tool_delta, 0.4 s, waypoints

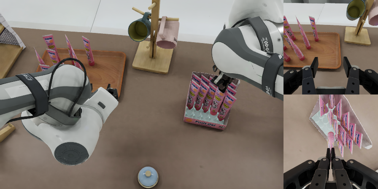R 252 650 476, 2 100 -2, 78 0 63, 5. L -142 680 503, 3 49 87, 100 1 -4, 57. Camera 851, -1 82 57, 100 1 0

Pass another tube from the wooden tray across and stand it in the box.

R500505519498501494495 L489448537507500495501
